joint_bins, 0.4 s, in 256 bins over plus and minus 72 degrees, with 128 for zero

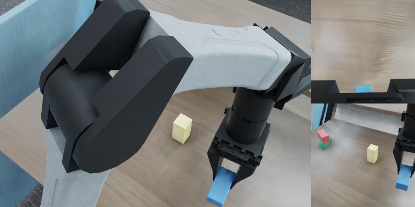R joints -23 111 83 -67 5 -29, 260 -150 73, -12 -5 -99, 11 -99 3, 26. Camera 8 -182 594, 49 35 -80, 58 -81 0

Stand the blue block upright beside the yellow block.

126 87 79 186 102 137 0
